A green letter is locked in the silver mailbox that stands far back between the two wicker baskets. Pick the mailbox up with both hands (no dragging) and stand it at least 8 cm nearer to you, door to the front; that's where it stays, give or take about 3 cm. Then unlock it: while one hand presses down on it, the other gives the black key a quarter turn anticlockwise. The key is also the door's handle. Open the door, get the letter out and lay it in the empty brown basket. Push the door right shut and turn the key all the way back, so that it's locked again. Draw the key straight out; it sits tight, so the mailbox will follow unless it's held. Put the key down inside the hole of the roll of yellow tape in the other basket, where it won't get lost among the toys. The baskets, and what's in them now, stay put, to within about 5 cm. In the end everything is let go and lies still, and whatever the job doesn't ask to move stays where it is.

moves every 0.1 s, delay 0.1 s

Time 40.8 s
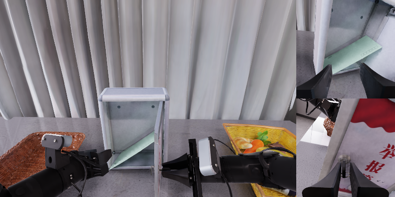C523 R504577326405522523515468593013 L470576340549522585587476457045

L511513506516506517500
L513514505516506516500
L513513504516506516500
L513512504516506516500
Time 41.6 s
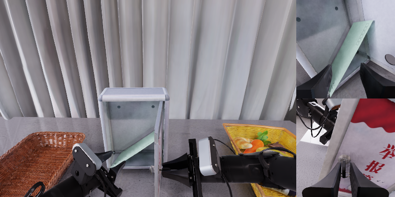C523 R504577326405522523515468593013 L479585345556516582576529443045

L512505502517505515500
L512502503518505515500
L512500504518505515500
L513498506519505515500
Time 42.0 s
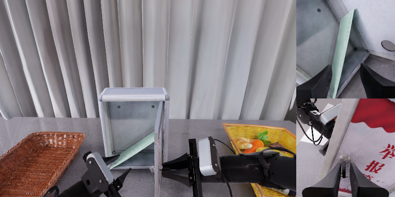C523 R504577326405522523515468593013 L483590346559514580563554444045

L514497506519505515500
L514495514515504510500
L513492520511503506500
L510490522507502502500
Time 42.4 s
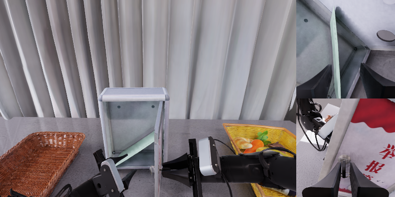C523 R504577326405522523515468593013 L488593350561513578548573451045

L506490516505501500500
L503491513503500499500
L501491513
L500490512501499497500
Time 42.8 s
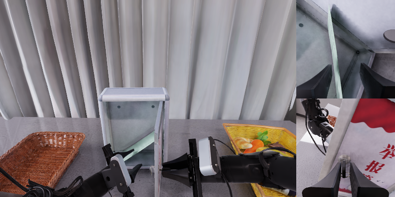C523 R504577326405522523515468593013 L492593355563511577544576453045

L499490511501499497500
L498489510501499497500
L498489509501499496500
L498488509501499496500
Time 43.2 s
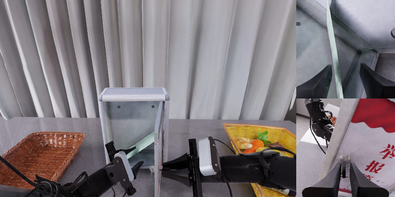C523 R504577326405522523515468593013 L493594359563511577543577453045

L498488508500499496500
L497487506500499496500
L496487503500499496500
L496487501501499496500
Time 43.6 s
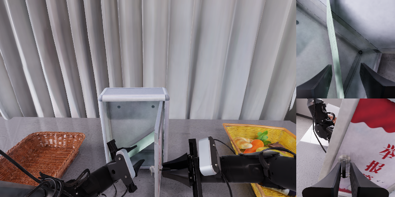C523 R504577326405522523515468593013 L493594361563512577543577453045

L496487501501499496500
L496487501501499496500
L496486501501499496500
L496487500501499496500
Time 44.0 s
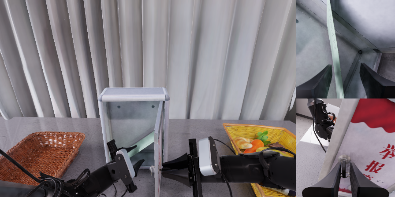C523 R504577326405522523515468593013 L493594361563512577544576452045

L498488500502499497500
L499491499
L499494500
L500497500
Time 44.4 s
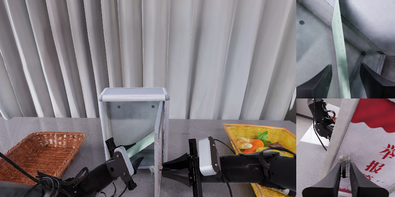C523 R504577326405522523515468593013 L492592361562510577546576454045

hold
hold
hold
hold
